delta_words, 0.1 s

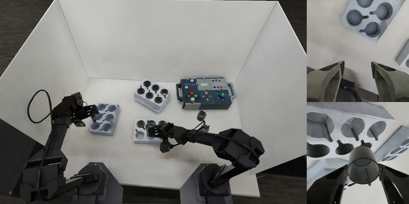R -20 877 372, -48 77 42, -87 -36 -34, 47. L -349 788 365, 1 100 1, 92 -1 39, 46. Camera 1030, -2 85 53, 100 2 0

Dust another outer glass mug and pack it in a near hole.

R right 7 down 24 near 19 tipnear 5 ccw 1 tipright 6 close 11 L right 0 tipaway 0 open 1
